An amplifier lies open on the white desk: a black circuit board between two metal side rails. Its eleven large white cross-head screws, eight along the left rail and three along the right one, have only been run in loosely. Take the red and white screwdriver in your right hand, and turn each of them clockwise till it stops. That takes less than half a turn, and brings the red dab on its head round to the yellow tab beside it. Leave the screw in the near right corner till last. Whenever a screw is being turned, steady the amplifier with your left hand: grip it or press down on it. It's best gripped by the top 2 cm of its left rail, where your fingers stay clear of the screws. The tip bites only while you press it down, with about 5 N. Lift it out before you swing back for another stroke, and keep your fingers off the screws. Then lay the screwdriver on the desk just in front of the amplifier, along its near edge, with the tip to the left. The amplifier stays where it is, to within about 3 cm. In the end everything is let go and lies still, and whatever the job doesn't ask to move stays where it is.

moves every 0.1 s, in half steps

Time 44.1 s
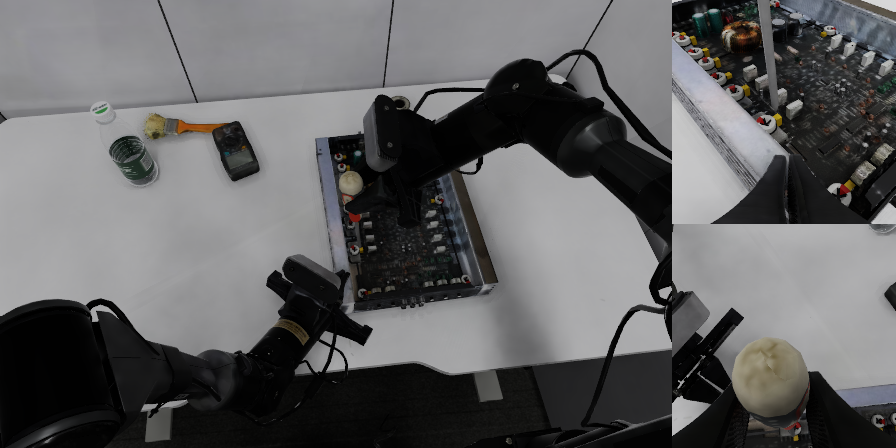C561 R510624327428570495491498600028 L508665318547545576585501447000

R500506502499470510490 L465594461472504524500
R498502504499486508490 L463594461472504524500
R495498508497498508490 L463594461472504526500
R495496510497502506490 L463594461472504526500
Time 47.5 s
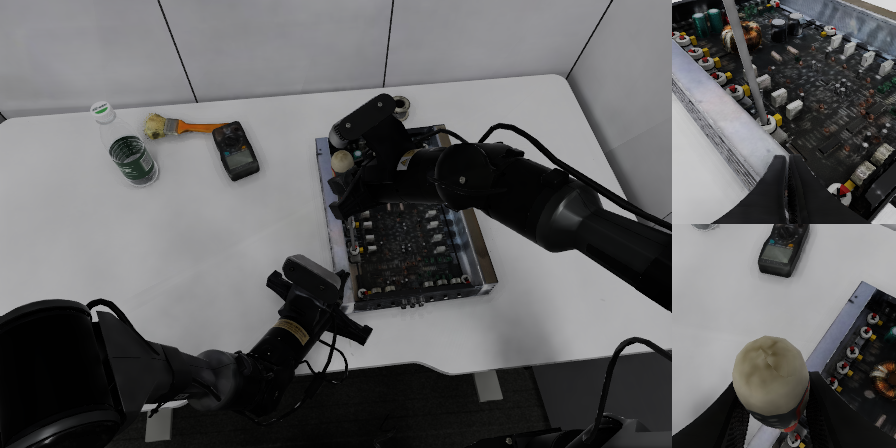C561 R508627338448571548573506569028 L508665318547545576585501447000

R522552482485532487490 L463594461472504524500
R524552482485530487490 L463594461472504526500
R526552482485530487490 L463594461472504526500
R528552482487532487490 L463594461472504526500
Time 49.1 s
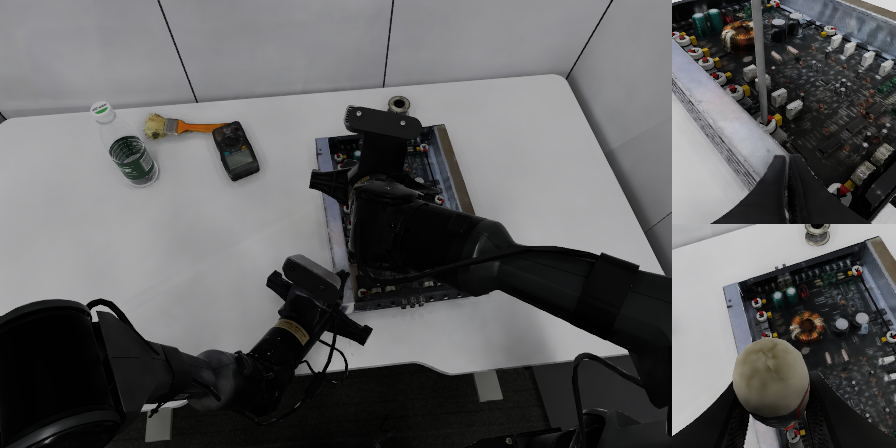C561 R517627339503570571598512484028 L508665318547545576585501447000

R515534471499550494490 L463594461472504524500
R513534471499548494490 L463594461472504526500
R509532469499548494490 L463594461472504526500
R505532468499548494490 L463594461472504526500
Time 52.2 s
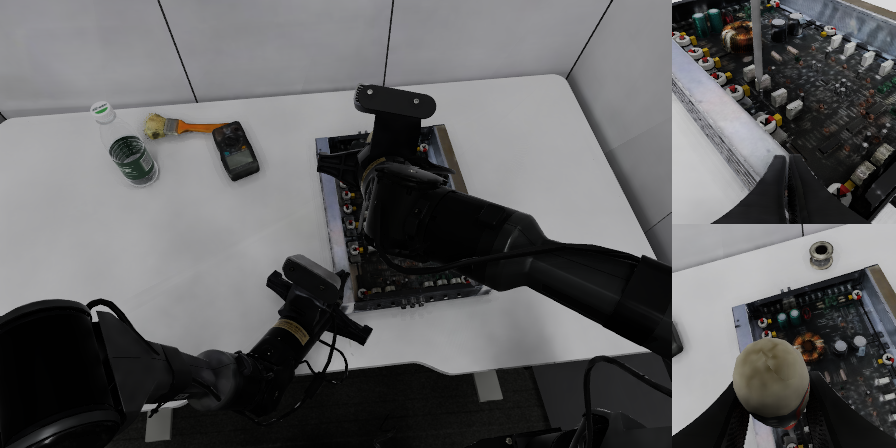C561 R519619342496567574599513494028 L508665318547545576585501447000

R482502519498448498490 L463594461472504524500
R481502516500448498490 L463594461472504524500
R479500514502448498490 L463594461472504526500
R479500514504448500490 L463594463472504526500
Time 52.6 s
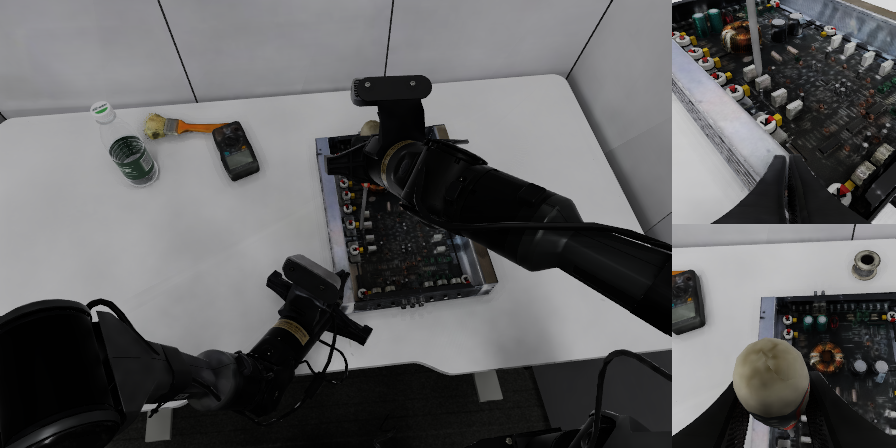C561 R517620345478568569597510521028 L508665318547545576585501447000

R479498514504450500490 L463594463472504526500
R481496512504454502490 L463594461472504524500
R481494510506458503490 L465594461472504524500
R481492512508460505490 L465594461472504526500
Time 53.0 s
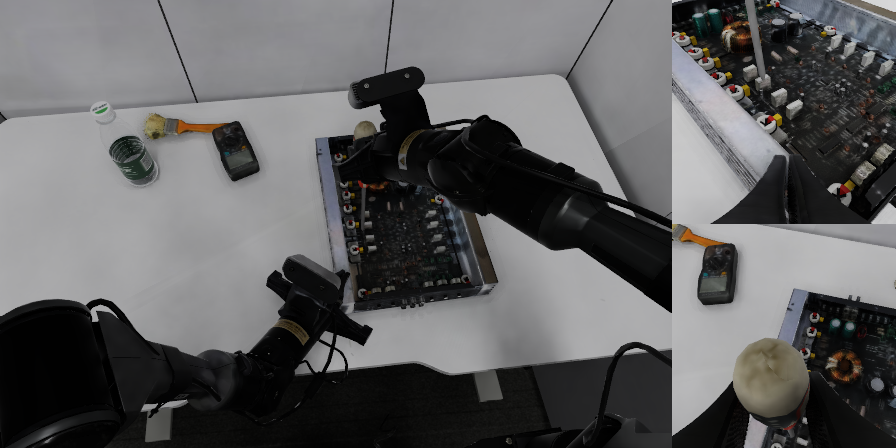C561 R514621345462570560588508546028 L508665318547545576585501447000

R481490514507460507490 L463594461472504526500
R483492517509458507490 L463594461472504526500
R483494517509458507490 L463594463472504524500
R485500513508456505490 L463594463472504524500
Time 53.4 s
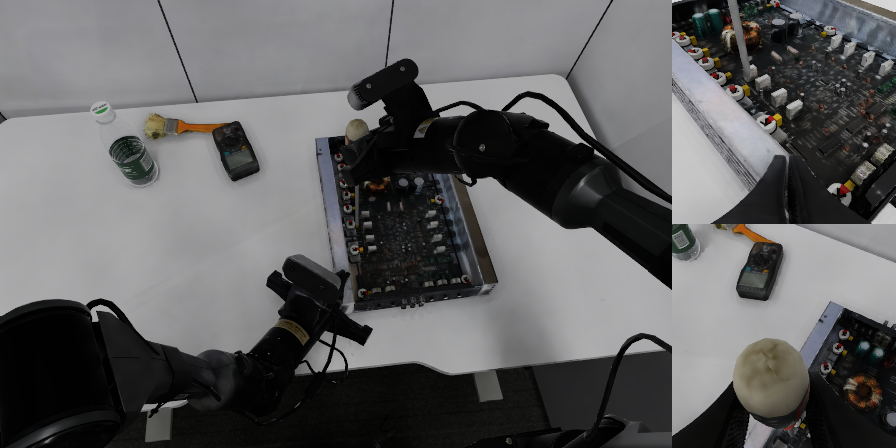C561 R512620345446568550573508567028 L508665318547545576585501447000

R487502511508456505490 L463594461472504524500
R491506509508456505490 L463594461472504526500
R493506507508456505490 L463594461472504526500
R496510506506456504490 L463594461472504526500
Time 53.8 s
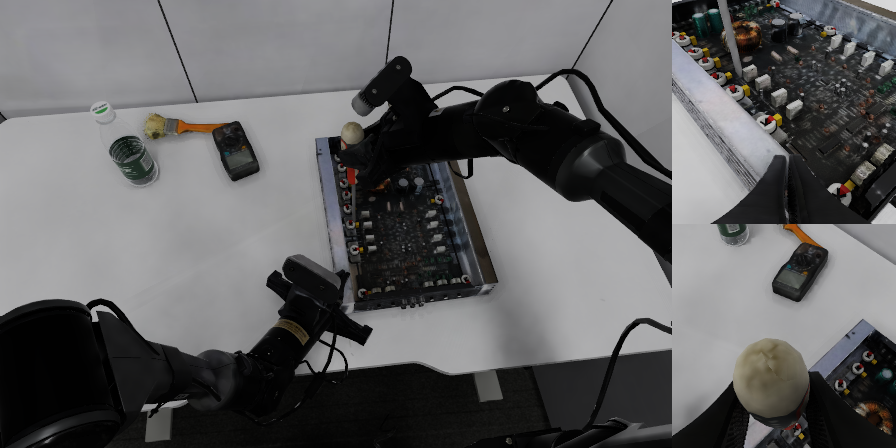C561 R510621345434566536552506585028 L508665318547545576585501447000

R496510504503456506490 L465594461472504526500
R498512502503456506490 L463594461472504524500
R498514500503456508490 L463594461472504524500
R498508502501470508490 L463594461472504524500
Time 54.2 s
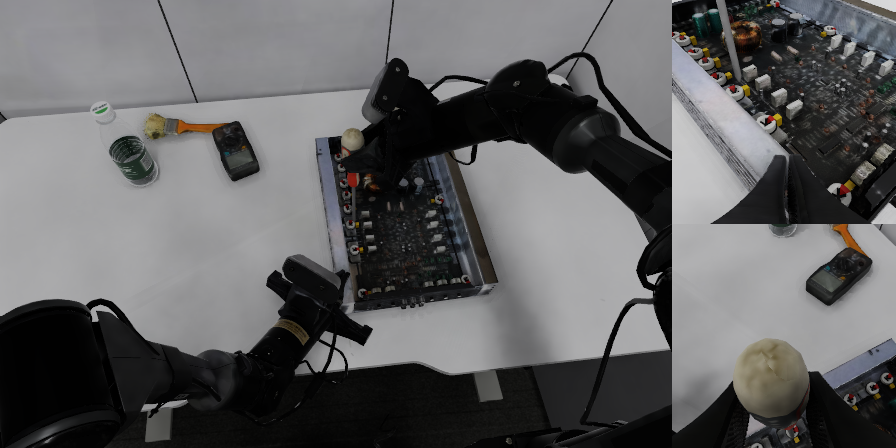C561 R510624344426565519528504596028 L508665318547545576585501447000

R498502504501486508490 L463594461472504526500
R497498508499498508490 L463594461472504526500
R497496512499504508490 L463594461472504526500
R499496512499504508490 L463594461472504526500
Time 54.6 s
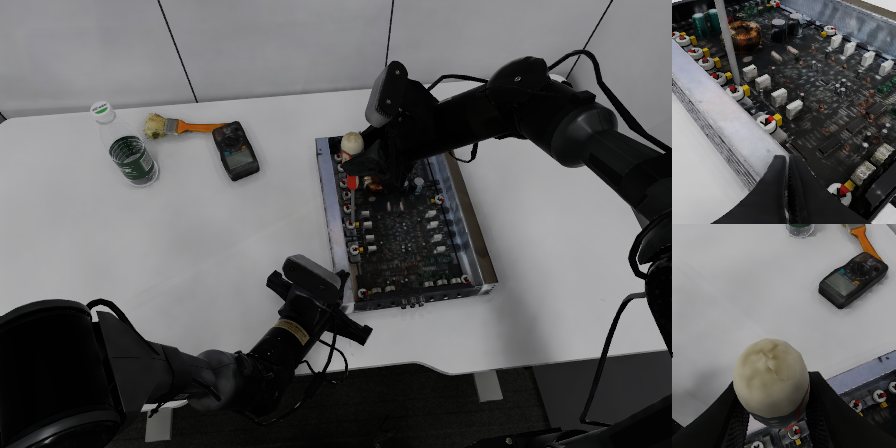C561 R510624343425564516523504597028 L508665318547545576585501447000

R499498512497504506490 L463594463472504524500
R499498510500504504490 L463594463472504524500
R499500506 L463594461472504526500
L463594461472504526500
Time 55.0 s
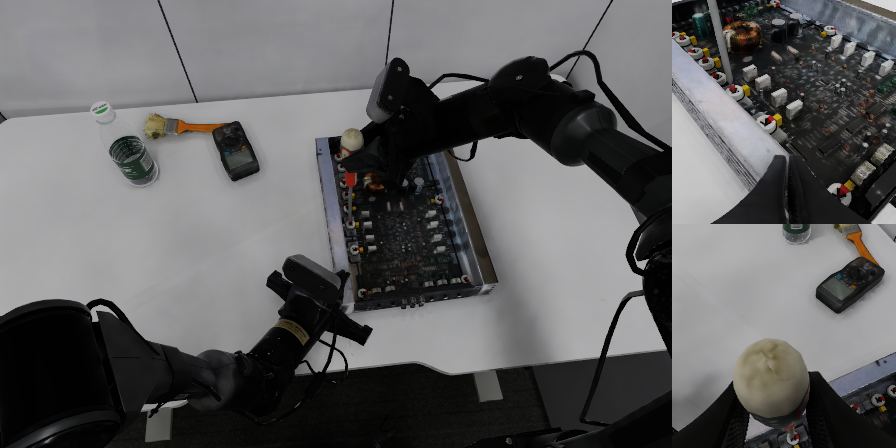C561 R510623344424562516524505597028 L508665318547545576585501447000

L463594461472504526500
L463594461472504524500
L463594461472504524500
L463594461472504526500
R502510504496502500490 L463594461472504526500
R504518504 L463594461472504526500
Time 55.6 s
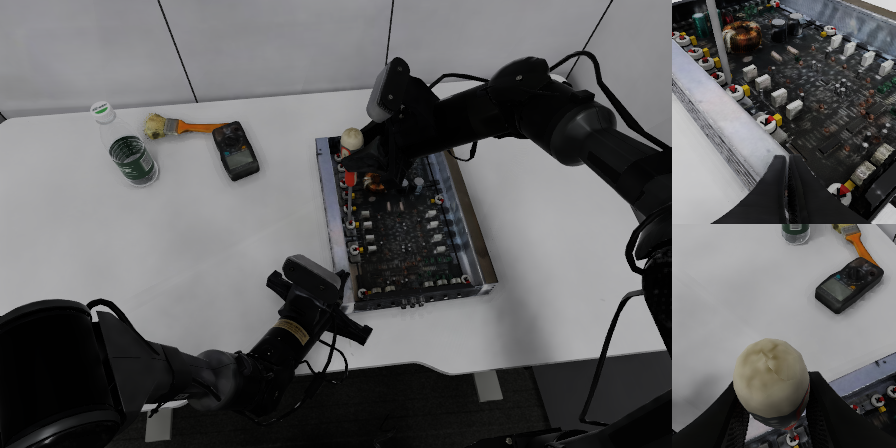C561 R510624345423562516525505597028 L508665318547545576585501447000

R506528503492500497490 L463594461472504524500
R506530501492500495490 L463594461472504524500
R509542493491500493490 L463594463472504526500
R511552487489498489490 L463594463472504526500
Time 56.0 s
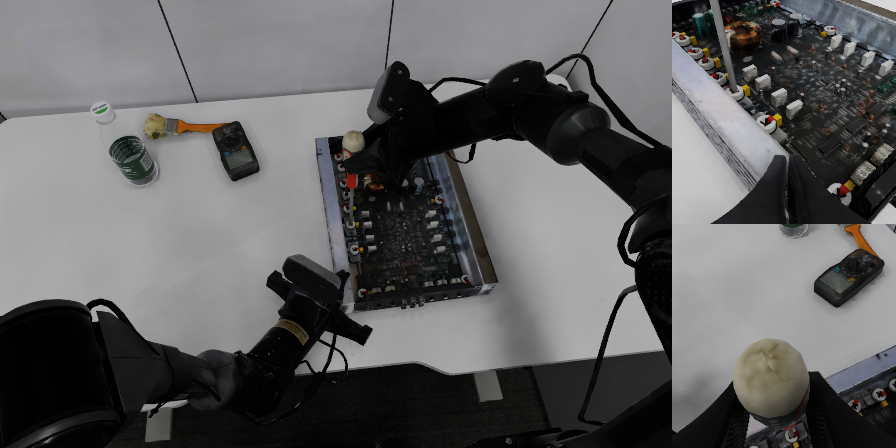C561 R510626346424563516526507596028 L508665318547545576585501447000

R505550488489514487490 L463594461472504526500
R497548490487530485490 L465594461472504524500
R493548491488542481490 L465594461472504524500
R491548489488544481490 L463594461472504526500
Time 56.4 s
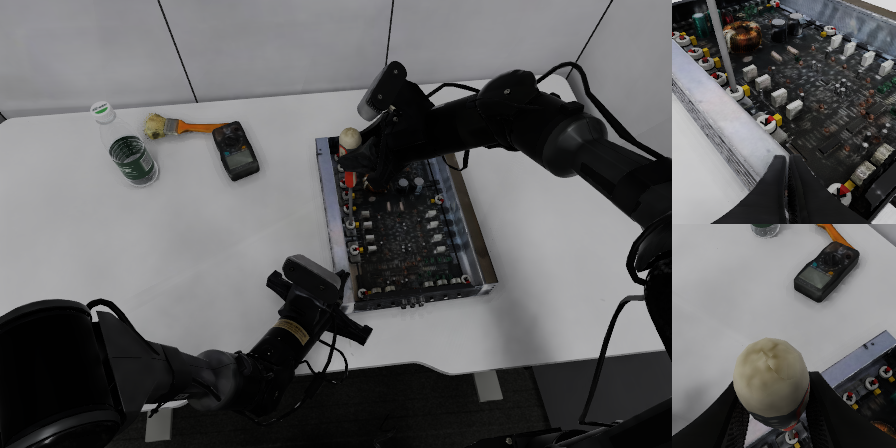C561 R509626347429565527542508590028 L508665318547545576585501447000

R493550487486544481490 L463594461472504526500
R497552488486546481490 L463594461472504526500
R499554486483544483490 L463594463472504524500
R503554484483542485490 L463594463472504524500
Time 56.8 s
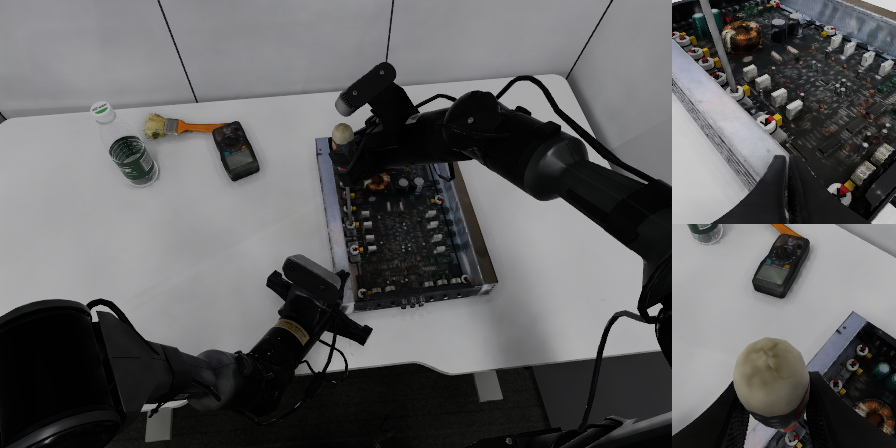C561 R508627349443569544566507575028 L508665318547545576585501447000

R508556483485536485490 L463594461472504526500
R512556481485534485490 L463594461472504526500
R514556479485532485490 L463594461472504526500
R516558479483530485490 L463594461472504524500
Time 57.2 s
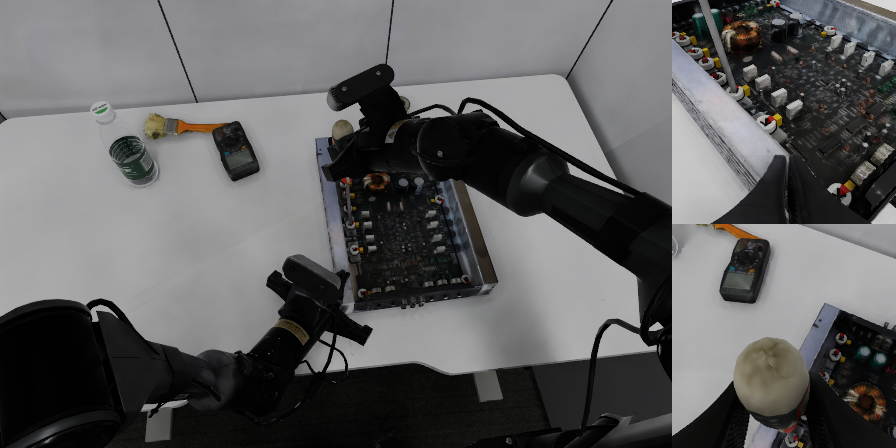C561 R508627351454570555581506559028 L508665318547545576585501447000

R518556479485530487490 L463594461472504524500
R522556478485530487490 L463594461472504526500
R522556478487532487490 L463594461472504526500
R522554480487534487490 L463594461472504526500
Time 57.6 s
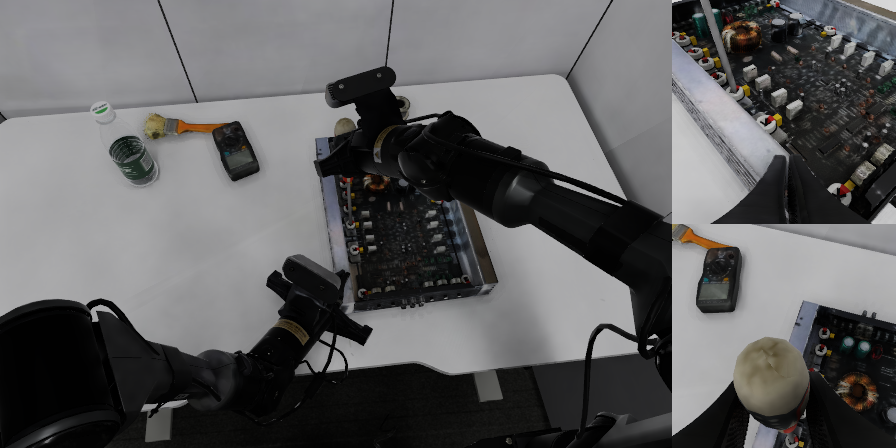C561 R509627352464570562589506545028 L508665318547545576585501447000

R524552478489538487490 L463594461472504524500
R524550480489542489490 L463594463472504524500
R524548478491548489490 L463594463472504526500
R524546476493552491490 L463594461472504526500
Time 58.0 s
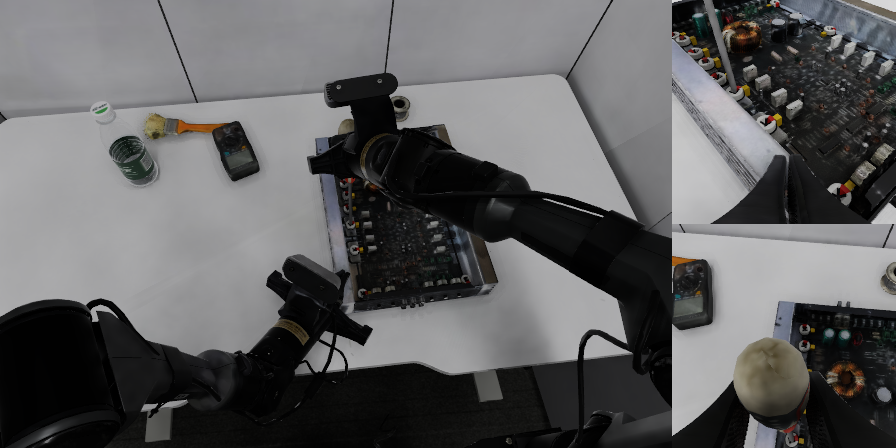C561 R510627351477569569596506526028 L508665318547545576585501447000

R522544474495556492490 L463594461472504526500
R520542474497556494490 L465594461472504524500
R517542471499556494490 L463594461472504524500
R513542469501554494490 L463594461472504526500
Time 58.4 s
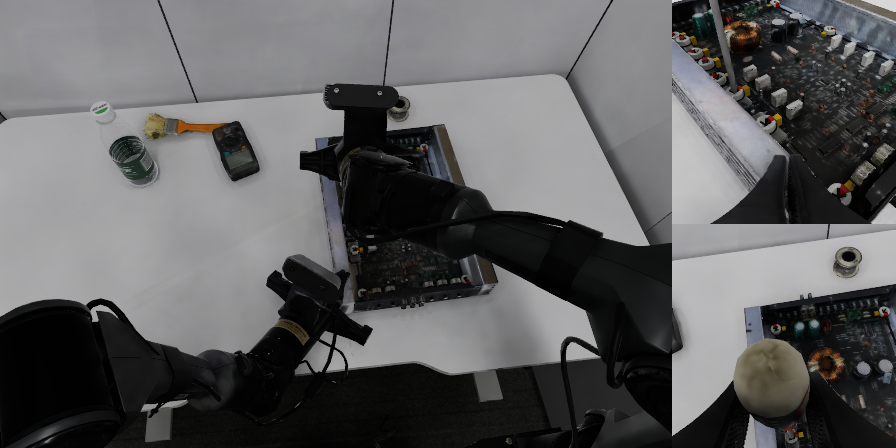C561 R513626349498567574600506497028 L508665318547545576585501447000

R507540464503554492490 L463594461472504526500
R503540462505552492490 L463594461472504526500
R500512478508536497490 L463594461472504524500
R497484494510518499490 L463594461472504524500
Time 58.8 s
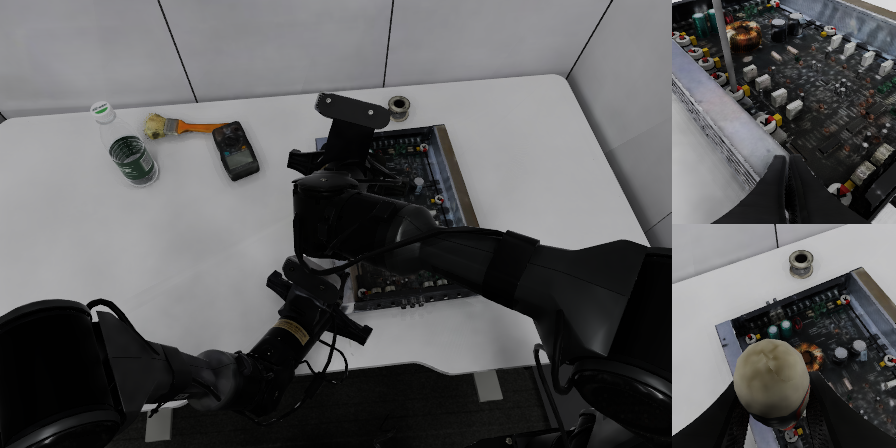C561 R513626346517563576596506473028 L508665318547545576585501447000

R498474498508506501490 L463594461472504526500
R498468496508500505490 L463594463472504526500
R498470496508500505490 L463594463472504526500
R498472498508500503490 L463594461472504524500
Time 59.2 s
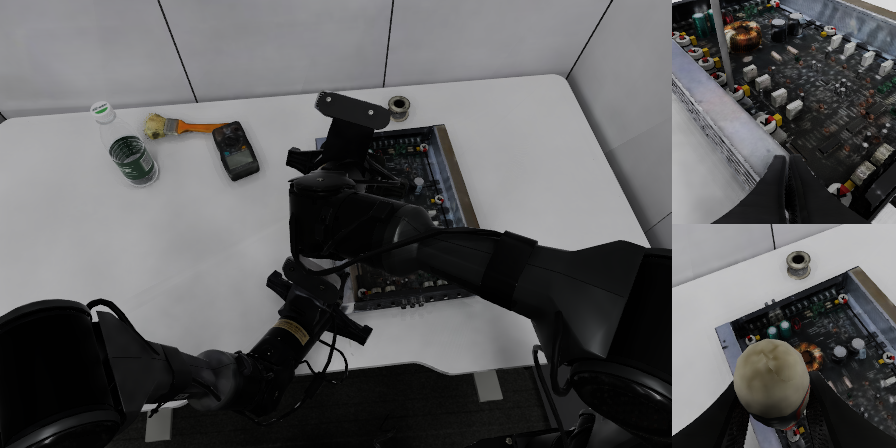C561 R513625346517562576596508472028 L508665318547545576585501447000

R498478498506500501490 L465594461472504524500
R500478498506500501490 L465594461472504526500
R500478498506500501490 L463594461472504526500
R500478500506500501490 L463594461472504526500
R500480500506500501490 L463594463472504524500
R500486502 L463594463472504524500
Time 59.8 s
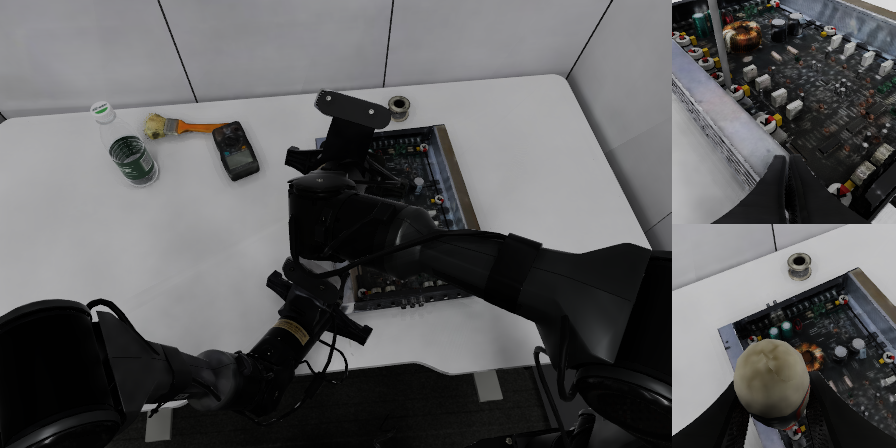C561 R513624345517562577596508472028 L508665318547545576585501447000

R500490502 L463594461472504526500
R500494502 L463594461472504526500
L463594461472504526500
L463594461472504524500
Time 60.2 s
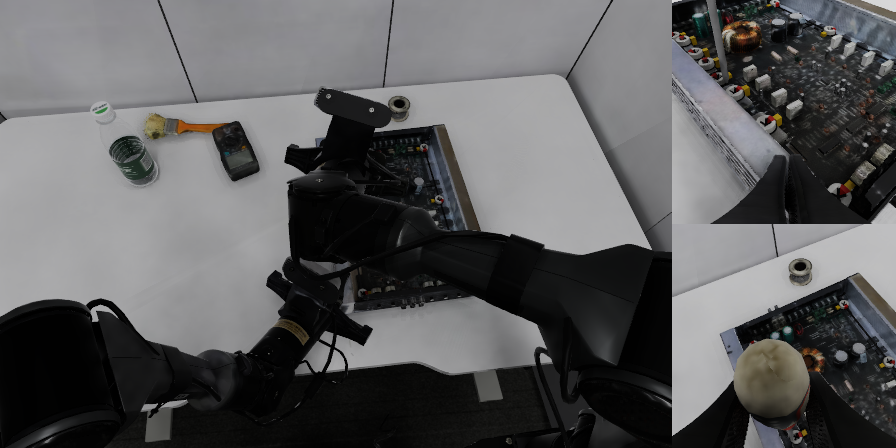C561 R513623346517561578596509472028 L508665318547545576585501447000

L465594461472504524500
L463594461472504526500
R503496506498484500490 L463594461472504526500
R505492512496470500490 L463594461472504526500
R505494516494456497490 L463594463472504524500
R504498520492452497490 L463594463472504524500
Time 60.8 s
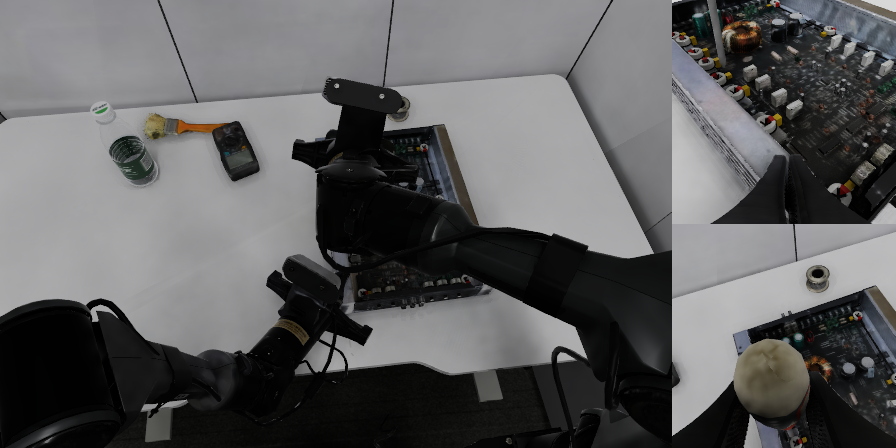C561 R514620348505561579599509486028 L508665318547545576585501447000

R500504518492450495490 L463594461472504526500
R496506518492450497490 L463594461472504526500
R493506515492450497490 L463594461472504526500
R489504515494450497490 L463594461472504524500
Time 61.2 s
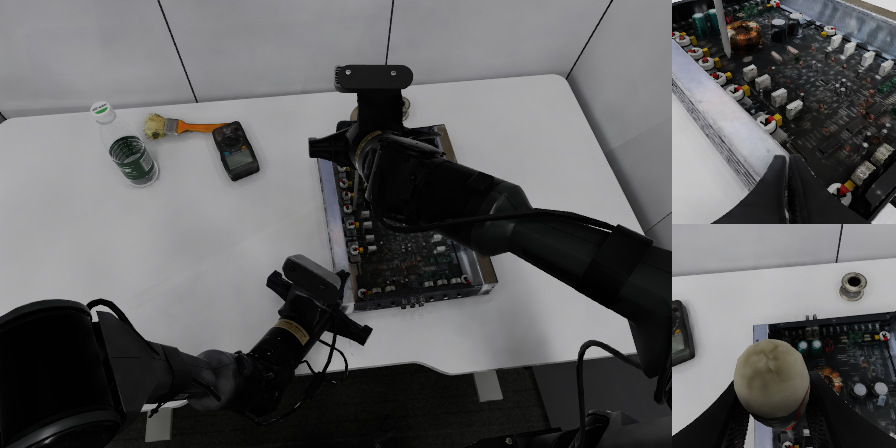C561 R514619351487564575599507512028 L508665318547545576585501447000

R489502515496450498490 L463594461472504524500
R487502513498452500490 L463594461472504526500
R487500511498454500490 L463594461472504526500
R485500511500458502490 L463594461472504526500
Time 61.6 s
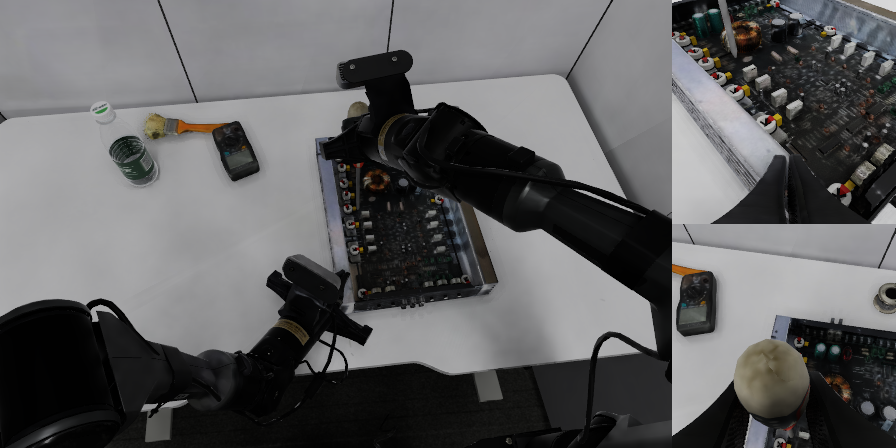C561 R513620353470568567593505537028 L508665318547545576585501447000

R485496511502458502490 L463594461472504524500
R485490515504460504490 L463594461472504524500
R485488517506458504490 L463594461472504526500
R485494517504458504490 L463594461472504526500
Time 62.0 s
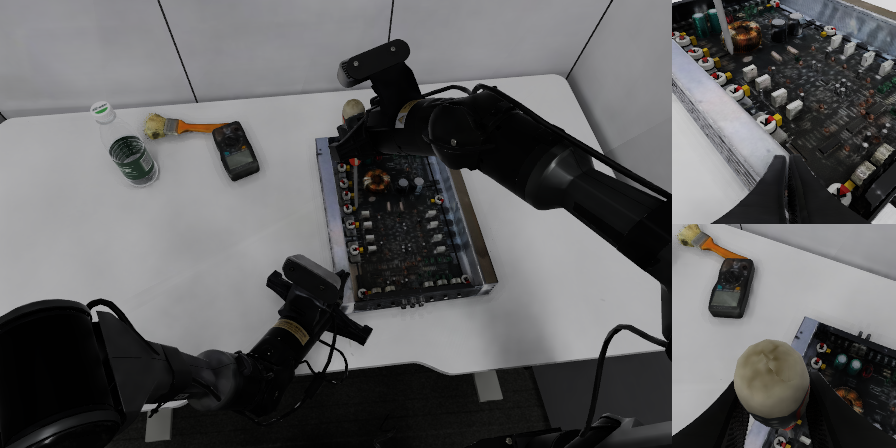C561 R511619353454568557581505559028 L508665318547545576585501447000

R487504515502456504490 L463594463472504526500
R489508513502456502490 L463594463472504524500
R491508511502456504490 L463594461472504524500
R495510510504456504490 L465594461472504526500
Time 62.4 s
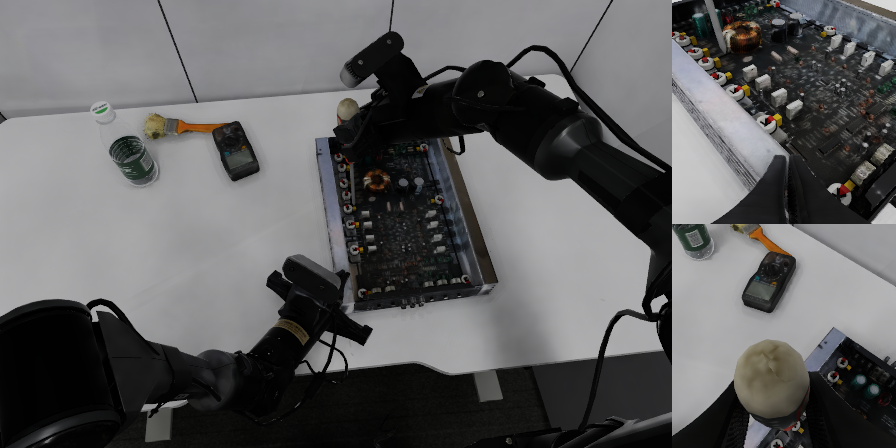C561 R509619353440568543562505578028 L508665318547545576585501447000

R497510508504456504490 L463594461472504526500
R497512508501456506490 L463594461472504526500
R497512508501456506490 L463594461472504524500
R497514506501456508490 L463594461472504524500
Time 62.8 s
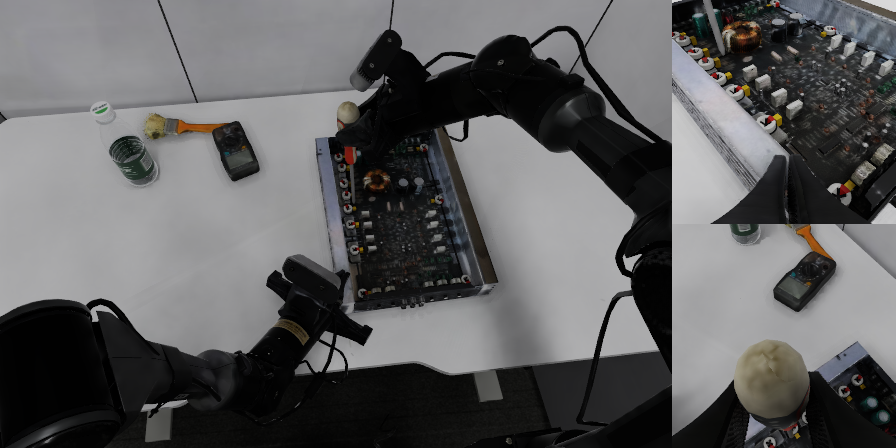C561 R509621353431567527539504592028 L508665318547545576585501447000

R500516504501456508490 L463594461472504526500
R500516502499456510490 L463594461472504526500
R500516502499458512490 L463594461472504526500
R500516502499458512490 L463594463472504524500
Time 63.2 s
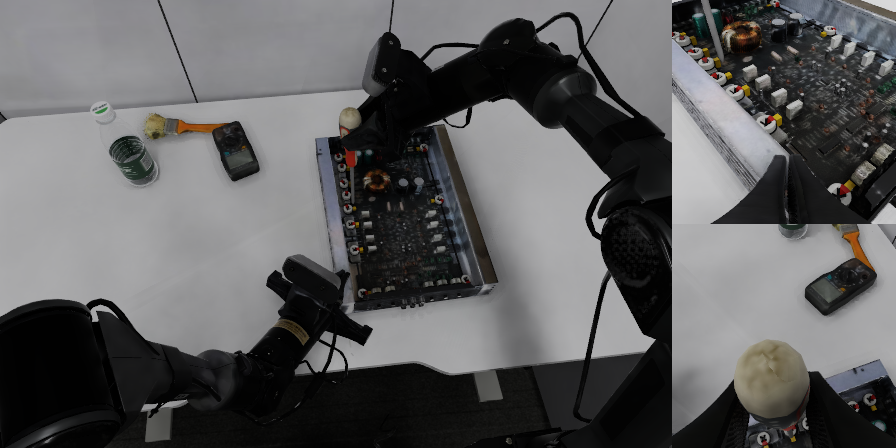C561 R509623353425565509514503599028 L508665318547545576585501447000

R500512504499470512490 L463594463472504524500
R500506504497484510490 L463594461472504526500
R497502506497496508490 L463594461472504526500
R497500508497502508490 L463594461472504526500
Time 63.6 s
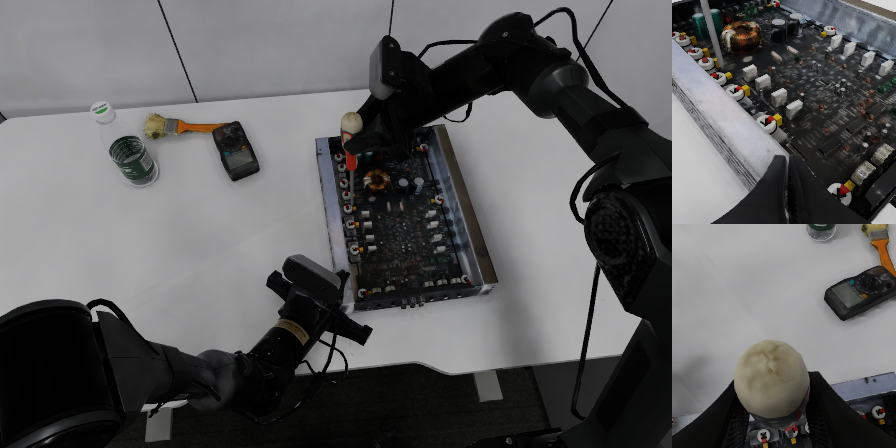C561 R510625352423564500503504600028 L508665318547545576585501447000

R497500508497502508490 L463594461472504524500
R497500508497502508490 L463594461472504524500
R497500508497502506490 L463594461472504526500
R497500506 L463594461472504526500
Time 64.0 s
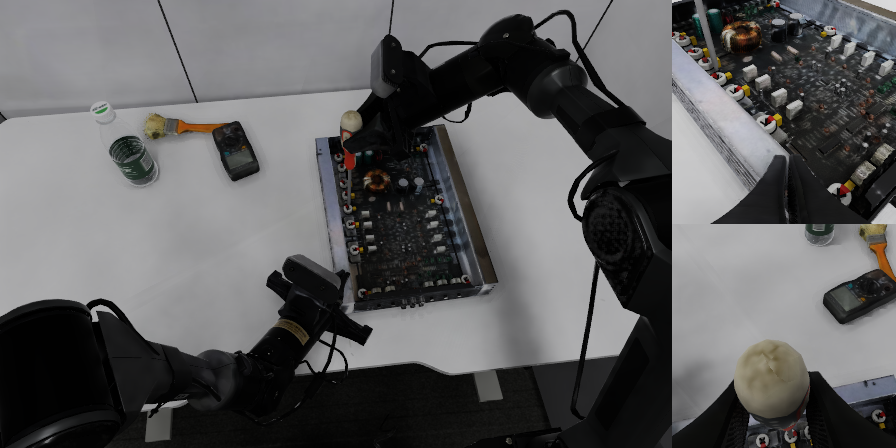C561 R509625353422562500504505600028 L508665318547545576585501447000

L463594461472504526500
L463594461472504524500
L463594461472504524500
L463594461472504526500
R502508500498500500490 L463594461472504526500
R502514502496500500490 L463594461472504526500
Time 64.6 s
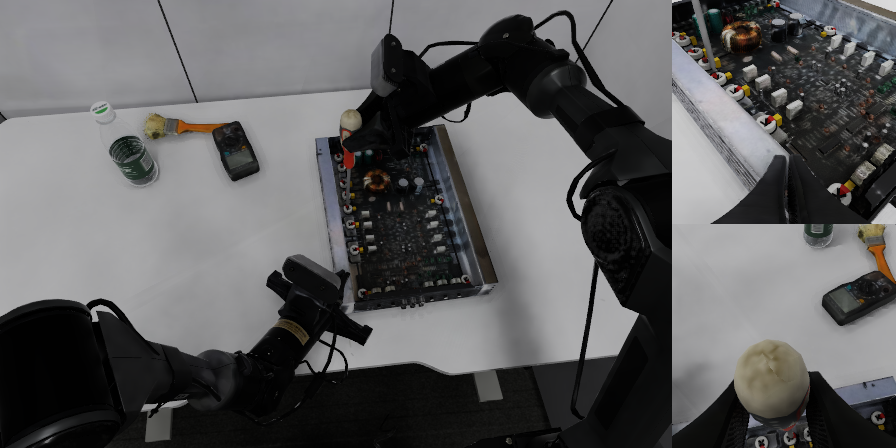C561 R509625354421562500504505600028 L508665318547545576585501447000

R504524500494500497490 L463594463472504524500
R504530498494500496490 L463594463472504524500
R510542497493500493490 L463594461472504526500
R515556493491500489490 L463594461472504526500
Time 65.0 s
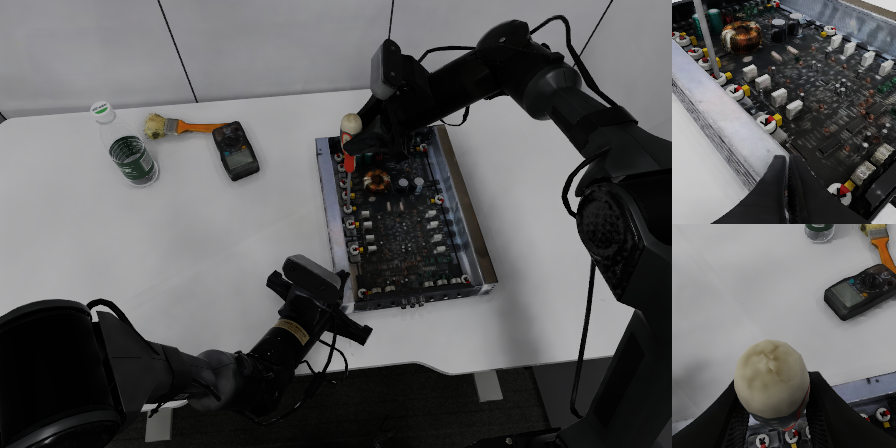C561 R510627354421562499504507600028 L508665318547545576585501447000

R509552493491514487490 L463594461472504526500
R503550492491530485490 L463594461472504524500
R497550492489542483490 L463594461472504524500
R495550492490548481490 L463594461472504526500
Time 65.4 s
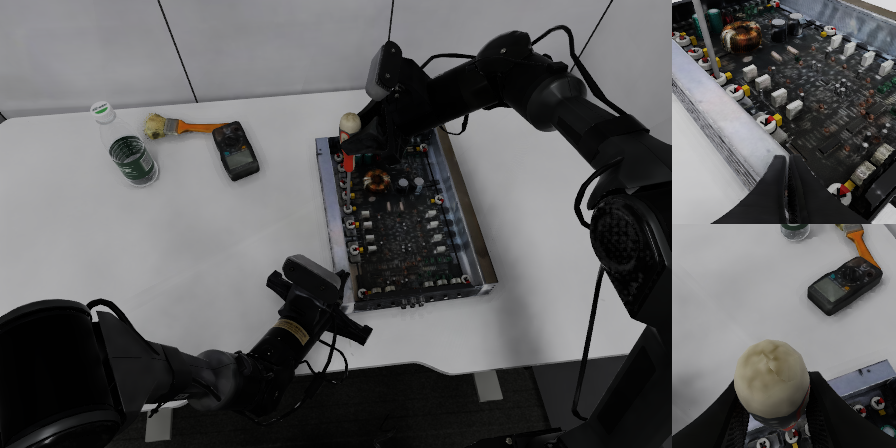C561 R509627355423563511520508598028 L508665318547545576585501447000

R493550491490548481490 L463594461472504526500
R493552489490548481490 L463594461472504526500
R495552492490548481490 L463594461472504524500
R499554492487548483490 L463594463472504524500
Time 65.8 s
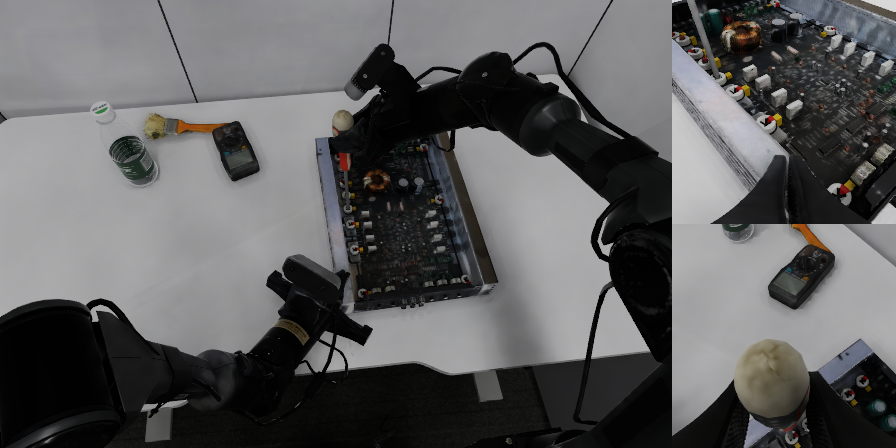C561 R507628356432567531547507588028 L508665318547545576585501447000

R501554490487546483490 L463594461472504526500
R503556488485546485490 L463594461472504526500
R507558487485544485490 L463594461472504526500
R509558485485542485490 L463594463472504524500
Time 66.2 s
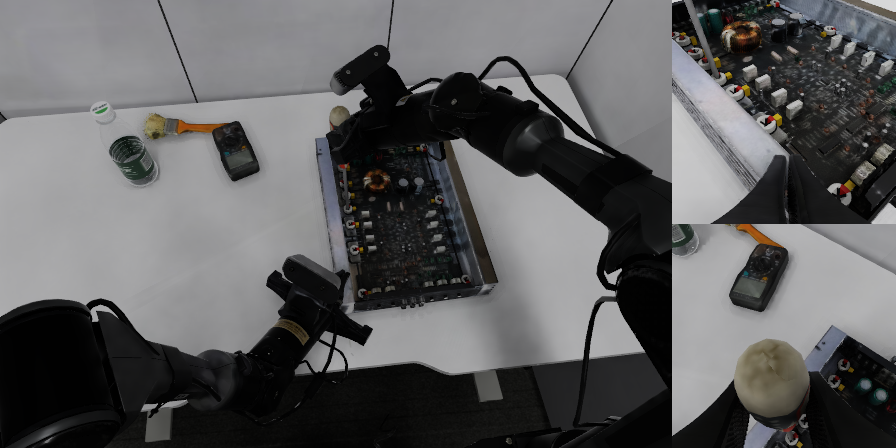C561 R507628358445569547570507571028 L508665318547545576585501447000

R512560483485538487490 L463594461472504524500
R514560479485536487490 L463594461472504526500
R516560479485534487490 L463594461472504526500
R516562479485532485490 L463594461472504526500
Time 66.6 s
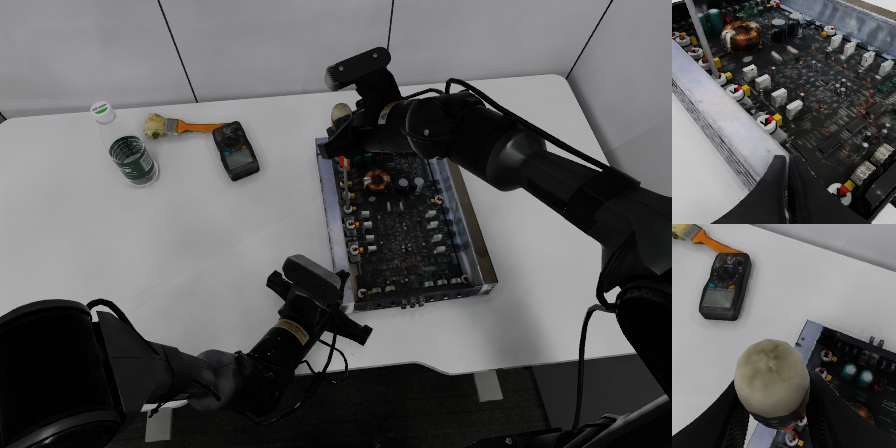C561 R508628360457570557584507554028 L508665318547545576585501447000

R518562477487530485490 L463594461472504524500
R520560478487530487490 L463594461472504524500
R520558480489532487490 L463594461472504526500
R520556480489534487490 L463594461472504526500
